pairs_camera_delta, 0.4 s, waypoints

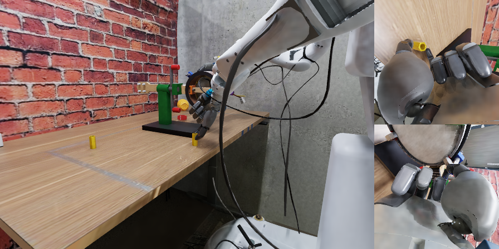R 35 -223 970, -34 41 -85, 53 -66 -53, 0, tips -53 -160 221, -56 -165 221, -30 -140 134, -6 -137 139, 10 -146 127. L 29 39 762, -64 77 9, -12 -22 97, 35, tips -61 148 219, -60 193 219, -28 153 120, -7 157 116, 12 161 110. Camera 242, 0 -98 -22

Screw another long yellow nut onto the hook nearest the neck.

R: position x=+0 y=+0 z=+0 rotation rx=+0.1 ry=+0.1 rz=+0.0 middle middle_x=+0 middle_y=+0 middle_z=+0 | L: position x=+0 y=+1 z=-1 rotation rx=-0.1 ry=-0.5 rz=+0.3 grip=-35 thumb thumb_x=+6 thumb_y=+10 thumb_z=-3 index index_x=+4 index_y=-10 index_z=-2 middle middle_x=+0 middle_y=+0 middle_z=+0 ring ring_x=+0 ring_y=+0 ring_z=+0
